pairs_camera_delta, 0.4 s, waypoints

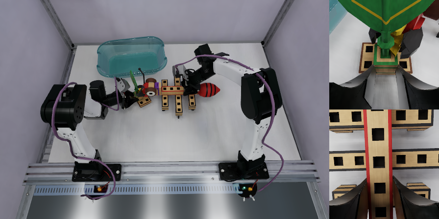R 95 -89 952, -67 37 64, -2 -88 48, 31. L -145 -63 981, 83 -32 46, 52 75 -41, 31. Camera 872, -1 -48 -88

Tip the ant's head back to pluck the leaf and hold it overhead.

R: position x=+2 y=+0 z=+1 rotation rx=+0.0 ry=-0.2 rz=+0.1 grip=-14 | L: position x=+16 y=+13 z=-1 rotation rx=-1.9 ry=+2.1 rz=+1.7 grip=-14
